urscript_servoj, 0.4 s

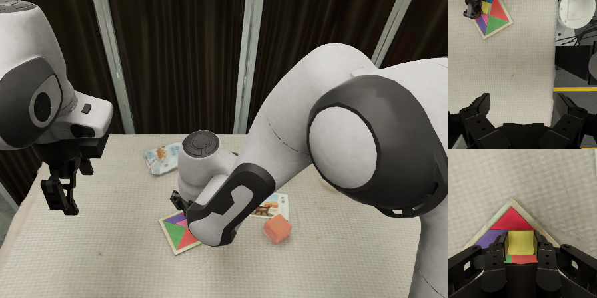R joints 15 24 16 -134 -32 165 31, 456 55 38, 18 6 -98, -29 -95 -11, 32. L joints -1 -40 1 -153 1 112 45, 329 252 304, -1 0 -100, -100 1 1, 85. Camera -49 12 784, 71 -3 -70, -1 -100 3
servoj([0.2571, 0.4126, 0.2730, -2.3411, -0.5609, 2.8874, 0.5495]) # right
rq_move(160) # right
servoj([-0.0124, -0.7051, 0.0139, -2.6733, 0.0100, 1.9556, 0.7886]) # left
rq_move(0) # left

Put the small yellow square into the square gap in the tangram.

servoj([0.2777, 0.4285, 0.2477, -2.3405, -0.5822, 2.9051, 0.5775]) # right
rq_move(255) # right
